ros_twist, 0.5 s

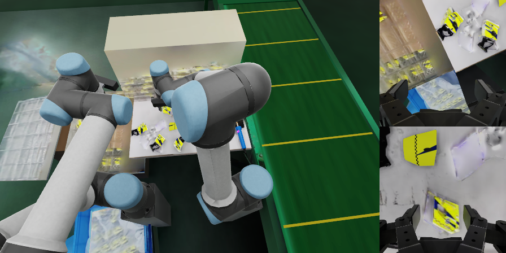R 441 95 51, 1 0 -100, 3 100 0, 56. L 277 303 242, -1 0 -100, -43 -90 0, 85. Camera -157 4 924, 48 -2 -88, -7 -100 -1

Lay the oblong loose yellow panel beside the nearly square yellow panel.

right_twist: {linear: {x: 0.019, y: 0.006, z: -0.014}, angular: {x: -0.01, y: 0.02, z: -0.02}}
right_gripper: {position: 0.056}
left_twist: {linear: {x: 0.000, y: 0.000, z: 0.000}, angular: {x: 0.00, y: 0.00, z: 0.00}}
left_gripper: {position: 0.084}
